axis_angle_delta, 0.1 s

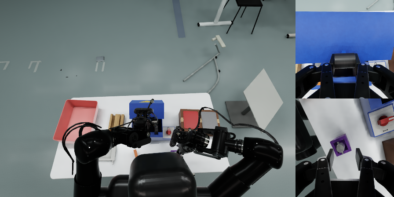R 233 -161 200, 6 19 -98, 93 -38 -2, 43. L 414 6 250, 58 -11 -80, -9 -99 7, 37. Camera 32 2 1157, 49 -1 -87, -3 -100 -1

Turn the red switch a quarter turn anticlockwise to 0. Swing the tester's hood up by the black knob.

right position: -1.0 0.1 -1.5; rotation: -0.26 -0.17 0.95 3.6; gripper: 4.4
left position: 3.8 -0.2 1.8; rotation: -0.04 -1.00 0.00 5.0; gripper: 3.2
